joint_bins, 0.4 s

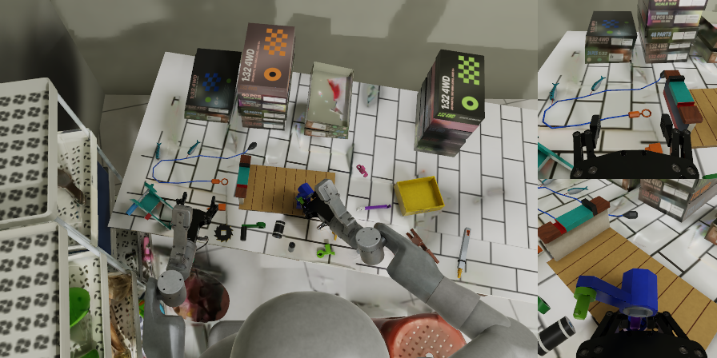R joints 34 48 -66 -102 56 17 -11, 495 -60 73, 68 55 -49, 64 -77 1, 18. L joints 22 8 -2 -121 -6 25 -8, 459 229 125, 96 -13 -27, -13 -99 0, 69. Camera 68 54 1236, 38 -1 -93, 2 -100 2

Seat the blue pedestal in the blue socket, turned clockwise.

109 105 136 114 137 134 49 16 128 128 128 128 128 128 128 255
